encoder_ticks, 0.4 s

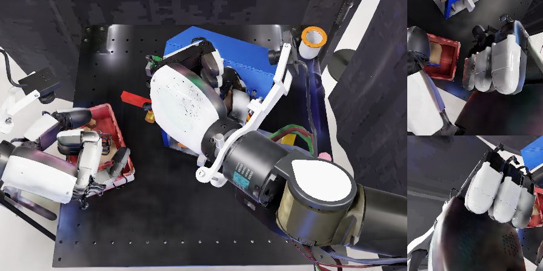R joints -3 -62 31 -67 -30 -68, 445 -30 250, 63 -17 -76, -33 -94 -6, 9, tips 33 86 68, 33 49 74, 25 75 6, 39 75 -6, 52 74 -22. L joints 24 -44 65 105 -76 77, 389 130 167, 62 -44 -64, -66 -74 -13, 61, tips 21 -111 72, 20 -25 75, 23 -72 9, 39 -70 -3, 56 -67 -12. Camera 149 -8 721, 40 -1 -92, 0 -100 1
2019,1346,2396,1285,1702,1277,9,33,86,68,33,49,74,25,75,6,39,75,-6,52,74,-22,2317,1544,2791,3244,1189,2923,61,21,-111,72,20,-25,75,23,-72,9,39,-70,-3,56,-67,-12

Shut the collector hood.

1827,1301,2336,896,1616,1565,0,33,85,68,33,50,74,25,75,6,39,75,-6,52,74,-22,2317,1544,2791,3244,1189,2923,67,21,-111,72,20,-26,74,23,-72,9,39,-70,-3,56,-67,-12
